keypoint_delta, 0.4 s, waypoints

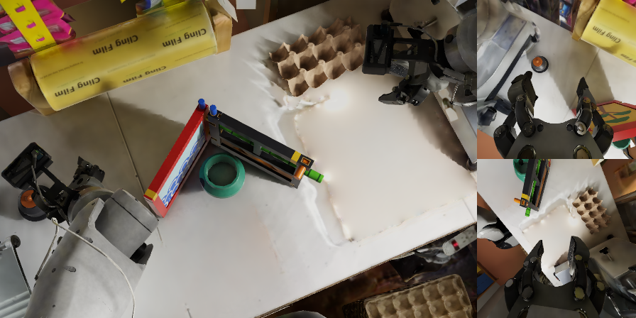R 242 777 375, -47 88 9, 17 -1 99, 49. L -304 878 239, -56 68 48, 63 -2 77, 79. Camera 1063, 0 95 30, 100 0 0

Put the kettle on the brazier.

R500500500499500496500499505 L424616509460508474501505438
